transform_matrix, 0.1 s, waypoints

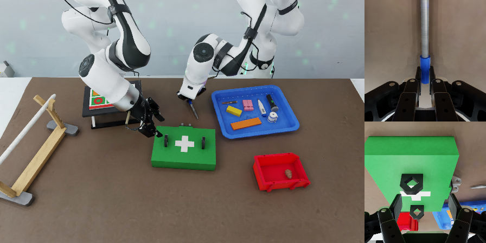R 518 -90 117, 5 55 -84, -100 8 0, 69. L 291 22 23, -27 -11 -96, 35 -94 0, 13. Camera 1034 -25 847, -60 1 -80, 1 100 1
right matrix: -0.064 -0.997 0.047 0.518 -0.834 0.080 0.546 -0.090 -0.548 -0.004 -0.836 0.117; gripper: 0.069
left matrix: 0.895 0.353 -0.272 0.291 0.337 -0.935 -0.107 0.022 -0.292 0.005 -0.956 0.023; gripper: 0.013

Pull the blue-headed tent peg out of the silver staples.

right matrix: -0.068 -0.997 0.048 0.518 -0.838 0.083 0.539 -0.090 -0.541 -0.004 -0.841 0.118; gripper: 0.070
left matrix: 0.895 0.352 -0.276 0.291 0.337 -0.936 -0.100 0.022 -0.293 -0.004 -0.956 0.023; gripper: 0.000
